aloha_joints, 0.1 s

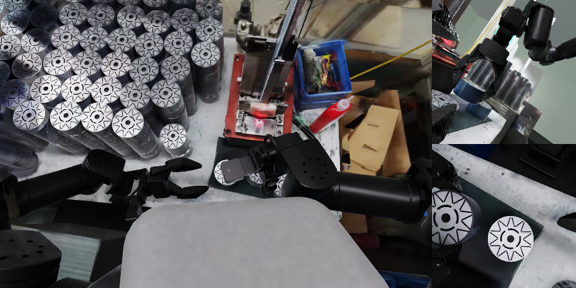R joints -61 -39 95 -129 20 62 75, 294 -78 56, -5 6 -100, 87 49 -1, 73. L joints -19 56 -71 -83 -46 -48 47, 250 62 111, 26 -95 14, -46 -25 -85, 92. Camera 147 20 849, 26 5 -96, 18 -98 0
[-0.326, 0.977, -1.236, -1.456, -0.811, -0.830, 0.813, 1.00, -1.071, -0.684, 1.662, -2.254, 0.350, 1.080, 1.303, 0.80]

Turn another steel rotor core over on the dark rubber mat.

[-0.326, 0.977, -1.234, -1.453, -0.811, -0.834, 0.817, 1.00, -1.075, -0.683, 1.657, -2.260, 0.351, 1.082, 1.302, 0.62]
